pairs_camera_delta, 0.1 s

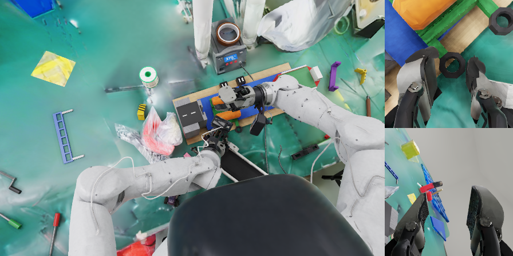R 84 -79 831, -91 20 -35, 18 -57 -80, 46. L 108 27 1034, 31 -47 83, 89 44 -9, 29. Camera 1044, 0 -22 -98

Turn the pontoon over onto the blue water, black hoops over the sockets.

R: position x=+0 y=+0 z=+0 rotation rx=+0.0 ry=+0.0 rz=+0.0 grip=-1 | L: position x=+0 y=+1 z=+0 rotation rx=-0.1 ry=+0.0 rz=+0.0 grip=+17
